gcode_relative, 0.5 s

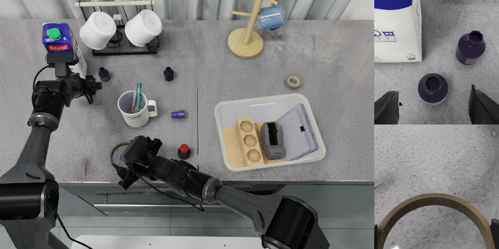R 281 180 60, 42 75 -52, 85 -52 -6, 78. L 494 328 97, 64 6 -77, 9 -100 0, 51. Camera -3 8 849, 44 0 -90, 1 -100 1

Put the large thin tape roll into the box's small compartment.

T1 G91 G1 X18.7 Y-65.1 Z45.4 A2.9 B15.3 C-14.7 S73.7
T2 G91 G1 X0.0 Y0.0 Z0.0 A0.0 B0.0 C0.0 S50.2
